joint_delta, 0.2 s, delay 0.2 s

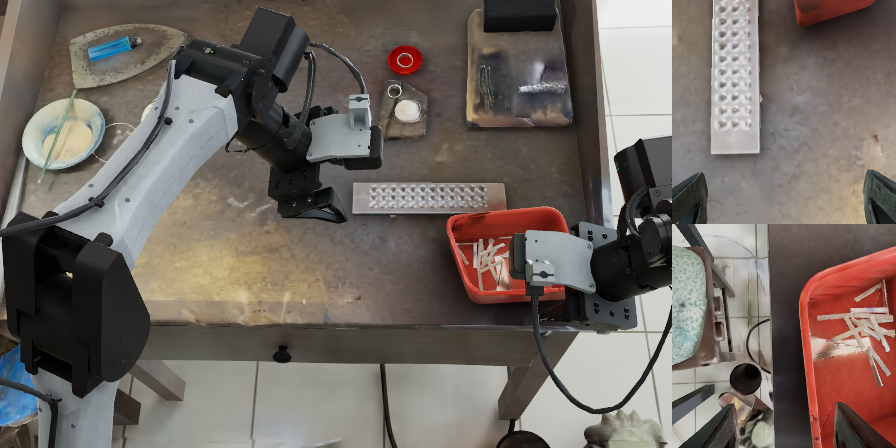R joints 10 91 62 -51 -28 -78, 287 -180 101, 7 49 -87, 100 -1 8, 48. L joints -22 129 118 -69 28 65, 415 58 120, -2 -49 -87, -100 0 2, 77. Camera -1 -23 859, 44 10 -89, 4 -100 -9

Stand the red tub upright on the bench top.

R476475544463494466500 L500500500500500500501
